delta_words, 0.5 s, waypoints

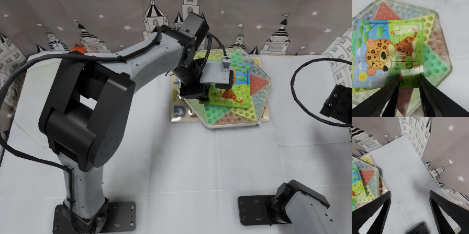R 390 514 214, 24 86 44, 88 0 -47, 75. L 93 626 312, 50 87 -5, -10 0 -99, 38. Camera 684, 1 94 35, 100 -1 0

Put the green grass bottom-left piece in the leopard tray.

R right 0 close 1 L left 2 up 2 away 2 tipaway 0 close 4
